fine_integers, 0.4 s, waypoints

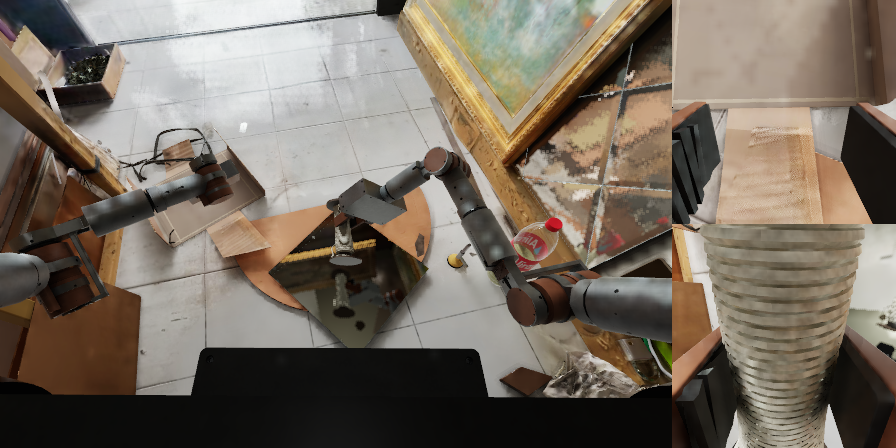R 591 -14 259, -5 65 -75, 14 -74 -65, 32. L 741 373 203, 41 29 -86, 59 -80 1, 52. Base. Camera 154 -2 959, 53 1 -85, 1 -100 -1
59138,-1378,25914,-24188,-1915,-27,3249,74107,37338,20278,-27481,-9093,-7471,5207,0,0,0

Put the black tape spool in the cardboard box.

59153,-1390,25934,-24195,-1902,-20,0,74100,37338,20276,-27476,-9089,-7459,5228,1290,-1493,-66
